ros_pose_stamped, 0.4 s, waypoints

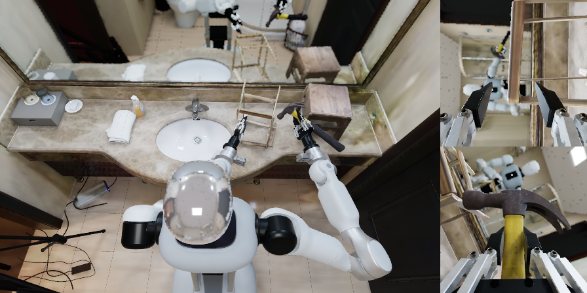R 557 -377 376, 96 26 8, 2 -36 93, 27. L 567 -150 299, 90 -42 -5, -7 -2 -100, 59. Camera -160 -36 1294, 50 1 -86, 2 -100 1
right_pose: {position: {x: 0.5571, y: -0.3774, z: 0.3763}, orientation: {x: 0.503, y: 0.455, z: 0.654, w: 0.334}}
right_gripper: {position: 0.0269}
left_pose: {position: {x: 0.5675, y: -0.1502, z: 0.2986}, orientation: {x: -0.404, y: 0.603, z: -0.589, w: 0.355}}
left_gripper: {position: 0.0590}

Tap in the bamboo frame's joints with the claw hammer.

right_pose: {position: {x: 0.5595, y: -0.3558, z: 0.4118}, orientation: {x: 0.446, y: 0.481, z: 0.666, w: 0.354}}
right_gripper: {position: 0.0000}
left_pose: {position: {x: 0.5836, y: -0.1672, z: 0.2957}, orientation: {x: -0.381, y: 0.621, z: -0.580, w: 0.365}}
left_gripper: {position: 0.0573}
